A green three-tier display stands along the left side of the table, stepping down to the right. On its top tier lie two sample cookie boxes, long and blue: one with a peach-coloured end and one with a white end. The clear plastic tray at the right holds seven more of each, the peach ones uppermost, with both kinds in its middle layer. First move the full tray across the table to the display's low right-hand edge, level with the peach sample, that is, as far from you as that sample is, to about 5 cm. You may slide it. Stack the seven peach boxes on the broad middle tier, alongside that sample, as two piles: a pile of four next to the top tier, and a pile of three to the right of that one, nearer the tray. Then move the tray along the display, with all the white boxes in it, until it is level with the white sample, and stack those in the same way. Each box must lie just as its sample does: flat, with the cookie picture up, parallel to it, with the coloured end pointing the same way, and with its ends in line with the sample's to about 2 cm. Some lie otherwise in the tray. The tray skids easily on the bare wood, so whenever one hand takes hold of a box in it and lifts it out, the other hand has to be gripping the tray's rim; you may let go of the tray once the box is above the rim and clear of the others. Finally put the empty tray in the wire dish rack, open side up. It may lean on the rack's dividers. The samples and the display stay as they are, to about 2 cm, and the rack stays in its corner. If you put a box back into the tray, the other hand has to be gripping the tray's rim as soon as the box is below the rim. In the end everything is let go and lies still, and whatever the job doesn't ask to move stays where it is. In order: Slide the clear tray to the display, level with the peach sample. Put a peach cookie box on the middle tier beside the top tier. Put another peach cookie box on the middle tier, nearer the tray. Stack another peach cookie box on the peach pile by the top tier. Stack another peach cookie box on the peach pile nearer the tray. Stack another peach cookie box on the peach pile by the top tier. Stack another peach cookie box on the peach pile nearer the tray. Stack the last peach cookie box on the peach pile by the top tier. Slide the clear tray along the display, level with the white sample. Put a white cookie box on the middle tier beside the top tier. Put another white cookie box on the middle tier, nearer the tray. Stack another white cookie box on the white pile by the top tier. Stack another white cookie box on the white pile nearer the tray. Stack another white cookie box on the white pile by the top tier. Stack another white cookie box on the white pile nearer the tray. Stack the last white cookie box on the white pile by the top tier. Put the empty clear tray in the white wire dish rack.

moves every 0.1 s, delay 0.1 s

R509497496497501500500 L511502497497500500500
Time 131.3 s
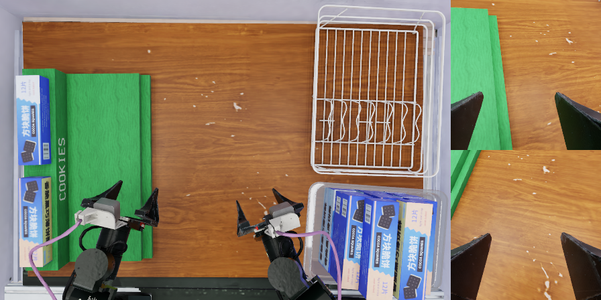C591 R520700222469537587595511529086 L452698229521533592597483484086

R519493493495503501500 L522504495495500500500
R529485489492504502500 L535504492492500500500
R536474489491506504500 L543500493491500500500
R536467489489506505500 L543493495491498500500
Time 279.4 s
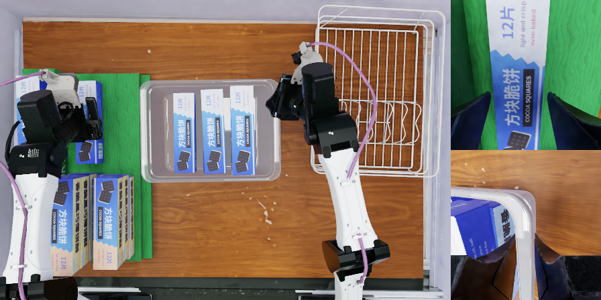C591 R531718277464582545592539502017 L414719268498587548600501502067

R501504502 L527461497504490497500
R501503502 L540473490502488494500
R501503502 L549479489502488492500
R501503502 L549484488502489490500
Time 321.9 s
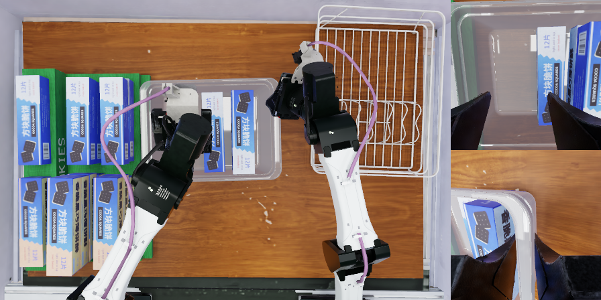C591 R531718278463581546592540503017 L483701262497578562600504499067

R501503499 L544515500509497499500
R501503499 L544519498508497500500
R501503499 L543520497508496501500
R501503499 L543519498508496501500
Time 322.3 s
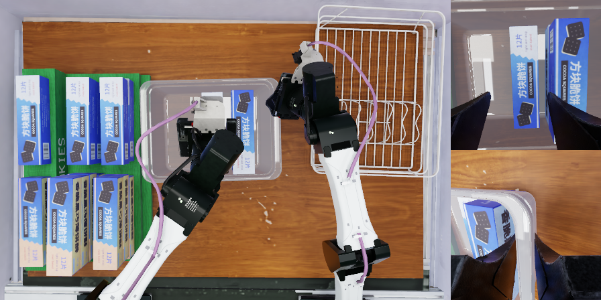C591 R531718278463581546592540503017 L496701260499572569600502499067

R501503499 L541523499506496502500
R501503499 L531527501503497503500
R501503499 L525528503503496503500
R501503499 L521524504503496503500
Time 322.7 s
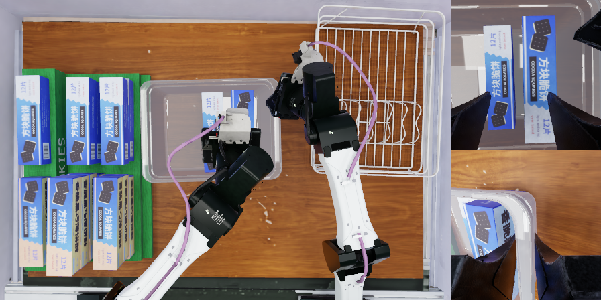C591 R531718278463581546592540503017 L506704257500569573600501499067

R501503499 L520519505504496502500
R501503499 L521518504503497502500
R501503499 L517519503502498503500
R501503499 L512522503501498503500
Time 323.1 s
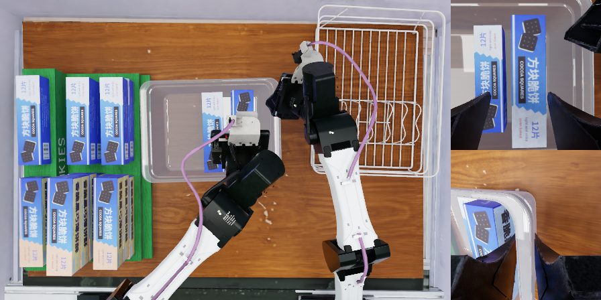C591 R531718278463581546592540503017 L511704257499566575600500501067

R501503499 L507524503501498503500
R501503499 L505526503501498503500
R501503499 L504530501500498504500
R501503499 L504531499499498504500
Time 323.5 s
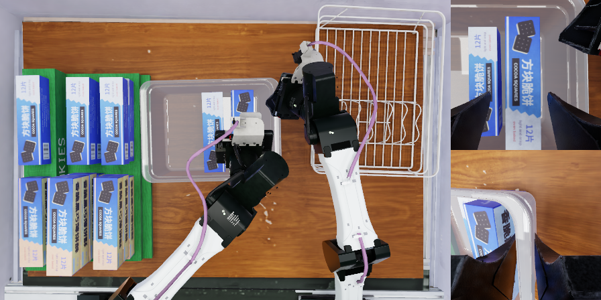C591 R531718278463581546592540503017 L512706258499565576600500501067

R501503499 L504524499500499503500
R501503499 L505521500500499503500
R501503499 L504519499500499503500
R501503499 L504514500500499503500
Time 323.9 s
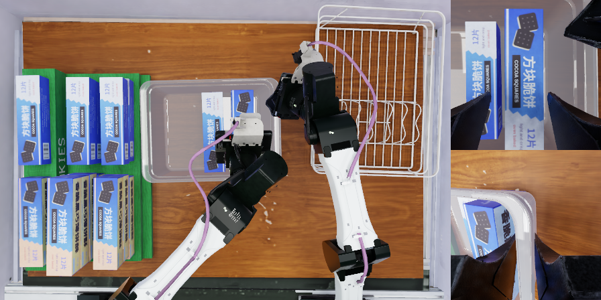C591 R531718278463581546592540503017 L512709258499566576600501501067

R501503499 L504514500500499503500
R501503499 L504514499499499503500
R501503499 L503514499499499503500
R501503499 L503514500
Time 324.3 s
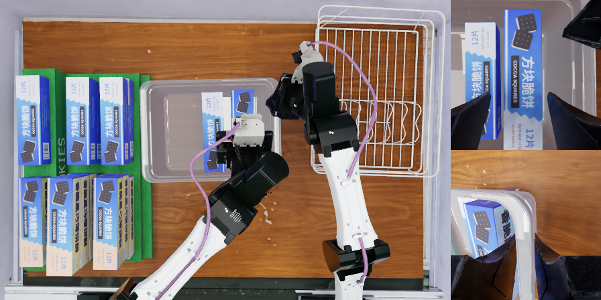C591 R531718278463581546592540503017 L513709257498565576600501501067

R501503499 L501511501
R501503499 L500505502
R501503499 L499497502
R501503499 L499492501
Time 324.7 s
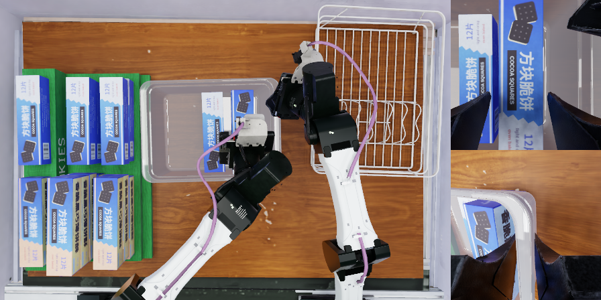C591 R531718278463581546592540503017 L513714257496566575600504502067

R501503499 L499494500
R501503499 L498496500
R501503499 L498497500
R501503499 L498496499
R501503499 L498497499
R501503499 L498497499
R501503499 L499497500
R501503499 L499497500
R501503499 L501505499
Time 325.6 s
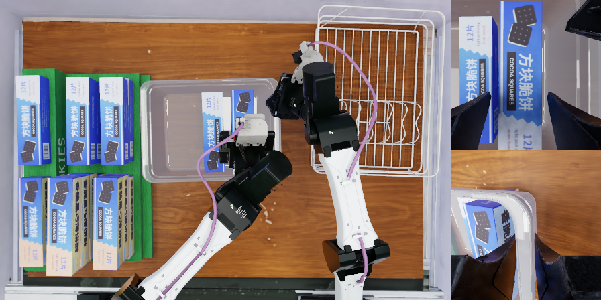C591 R531718278463581546592540503017 L513713257496566575600504502067

R501503499 L503513498
R501503499 L503522497
R501503499 L502529496
R501503499 L502525497
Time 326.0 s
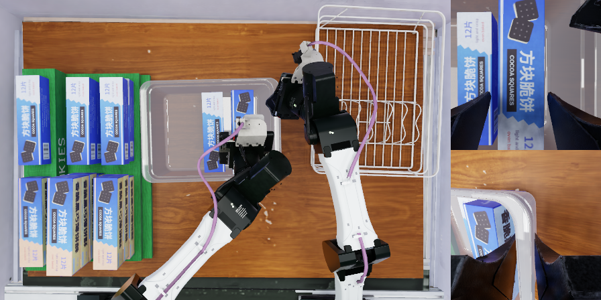C591 R531718278463581546592540503017 L512719256495567574600505502067

R501503499 L504516498503500498500
R501503499 L505506500503500497460
R501503499 L505500500503500497460
R501503499 L504496500503500498460
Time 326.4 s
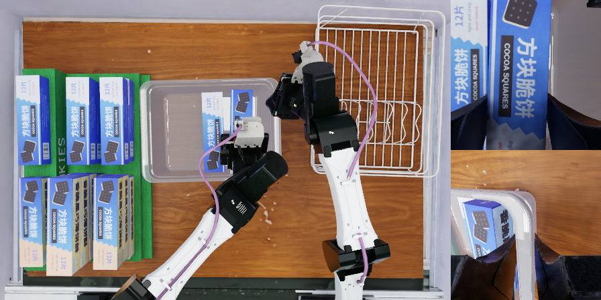C591 R531718278463581546592540503017 L512724256494567574600505503054

R501503499 L504496500503500498460
R501503499 L504496500503500498460
R501503499 L504496500503500498460
R501503499 L502485498503500498490
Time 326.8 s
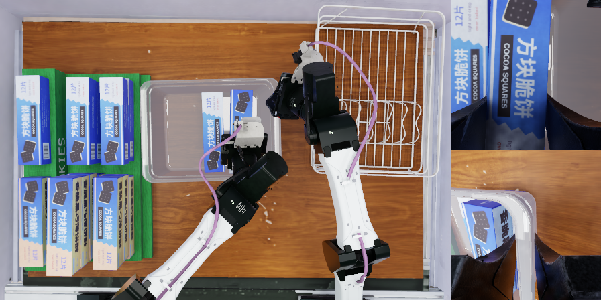C591 R531718278463581546592540503017 L512724256495567574600505503053

R501503499 L501475497
R501503499 L503463500501504499490
R501503499 L504453504501508500490
R501503499 L498453507501515500490
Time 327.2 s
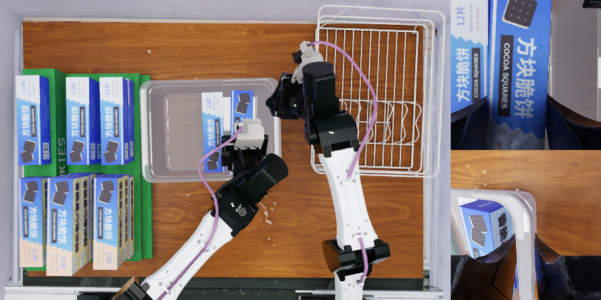C591 R531718278463581546592540503017 L512720256496566575600505502053

R501503499 L492460507500522500490
R501503499 L483473503499528502490
R501503499 L478480506500530503490
R501503499 L480484508501532502490
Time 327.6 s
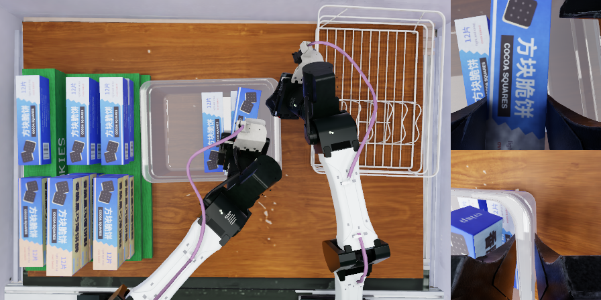C591 R531718278463581546592540503017 L509712255509568573598506483053

R501503499 L485485508503533502490
R501503499 L489483507505534501490
R501503499 L490480506507535500490
R501503499 L488476506510535500490
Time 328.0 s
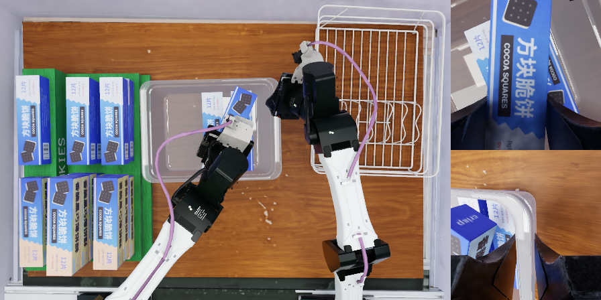C591 R531718278463581546592540503017 L502711255525570567590509458053

R501503499 L485473507512534500490
R501503499 L483472505516533500490
R501503499 L483471502518533499490
R501503499 L484471498519533499490
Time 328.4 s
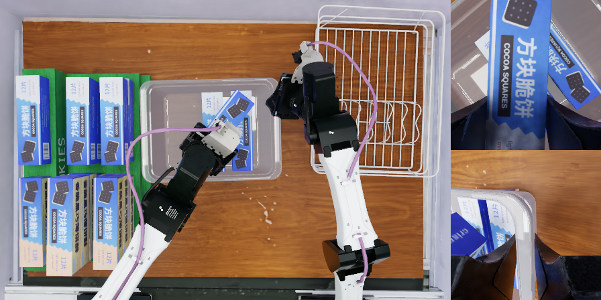C591 R531718278463581546592540503017 L493708255540566564577514438053

R501503498 L486469497520533499490
R501503499 L488465498519534499490
R501503499 L490464497518535499490
R501503499 L492464498516535500490
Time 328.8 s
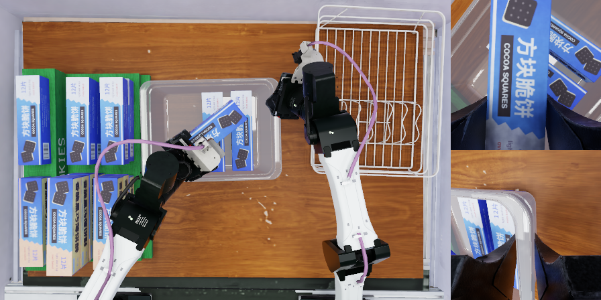C591 R531718278463581546592540503017 L485702254554558560560524423053

R501503499 L492468495514536501490
R501503498 L493472493512536502490
R501503499 L494470494511537501490
R501503499 L494470495513537500490
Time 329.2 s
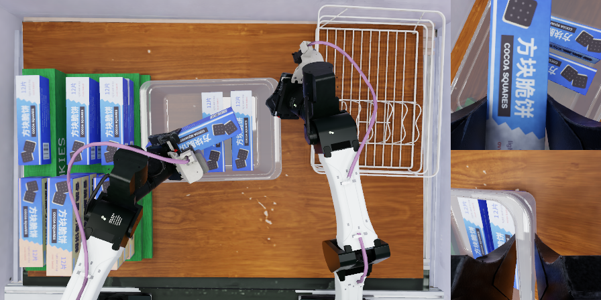C591 R531718278463581546592540503017 L480696254567555550537534414053

R501503499 L494476494512537499490
R501503499499500499539 L494490491511536499490
R501503498499500499539 L494501489510536499490
R501503498499500499536 L493509490510535499490
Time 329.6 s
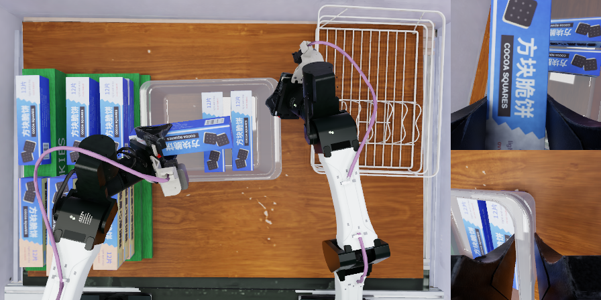C591 R534722279468583546593536500052 L474687254577550539513548413053

R492488495501497502500 L492509491510535497490
R498466489503497503500 L492506493510533496490
R505455484503497503500 L493504494510531494490
R509449481502497503500 L497503492507526493490
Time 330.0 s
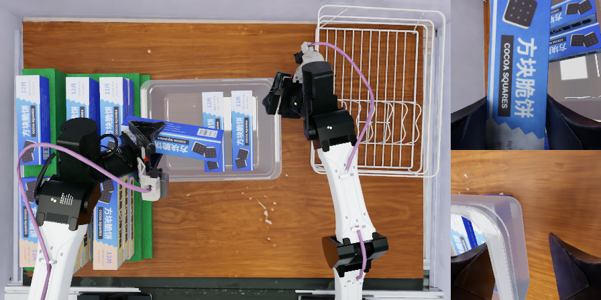C591 R535725278467584544593537499056 L469689255582551525489558419053

R514434483504497503500 L502503490502520492490
R516424485506496504500 L506502488499514491490
R511427488507496504500 L508500489497510490490
R510421490509496504500 L507500491496507490490
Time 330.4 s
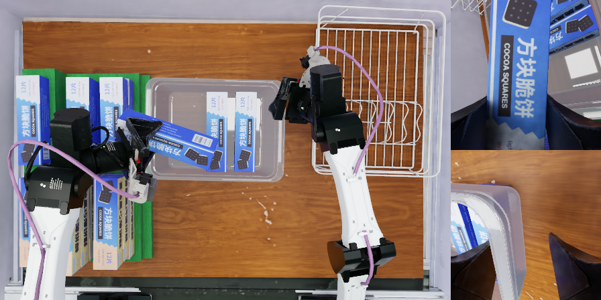C591 R539721274468586540593535498056 L467690254584551517478562425053

R505428492509497504500 L507499493495506490490
R503433492509497504500 L506500494494505490490
R495436493514491505500 L506499495495504491490
R489435493519485505500 L505498496496503492490
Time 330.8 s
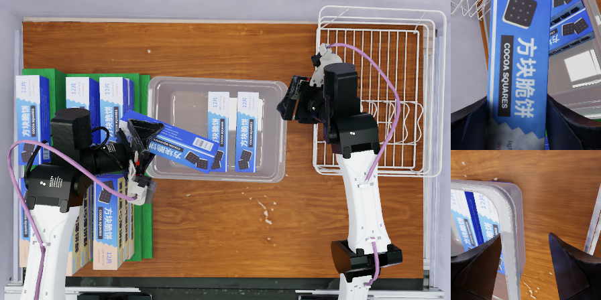C591 R542716275468585542594535499056 L468691254586549514477561424053

R485431494524481505500 L505496496497502493490
R482430498526480506500 L506493496499502494490
R478432504527480507500 L505494498500502496490
R476440505522483508500 L503497500
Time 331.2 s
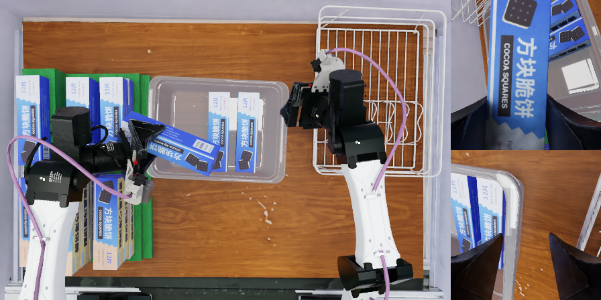C591 R543710273465581548594532514056 L469690253589544511479561423053

R475446501520484508500
R474448497518485508500
R473447494519484509500 L499502501
R471440495521484509500 L499502501
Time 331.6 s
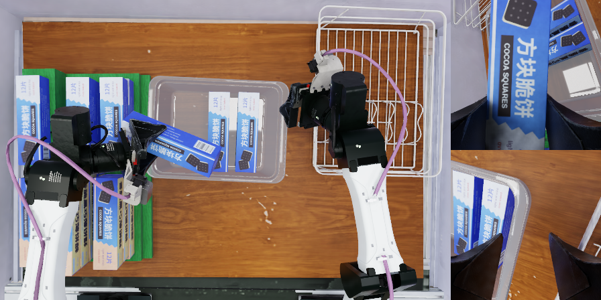C591 R543710274462578550592530523056 L469689253590543511480561423053

R470436496521484509500
R471436497519486509500
R473440497516488509500
R475447495513490509500
